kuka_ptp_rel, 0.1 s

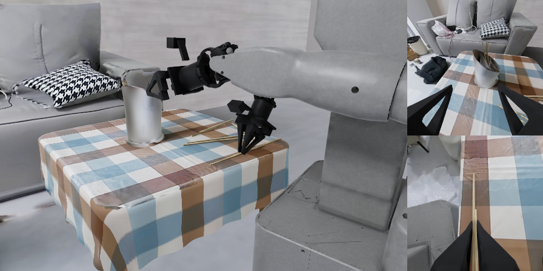R joints -8 -28 63 107 -7 -48 21, 282 126 21, 7 59 -81, 97 -23 -8, 8. L joints -30 4 3 -125 3 27 -1, 450 259 188, 93 3 -37, 2 -100 -3, 89. Camera -115 792 329, 59 -74 -33, -78 -63 0

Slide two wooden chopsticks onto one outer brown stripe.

R: PTP_REL {A1 -0.04, A2 -0.03, A3 -0.06, A4 -0.13, A5 -0.07, A6 0.04, A7 0.00}
R: GRIP(0.0)
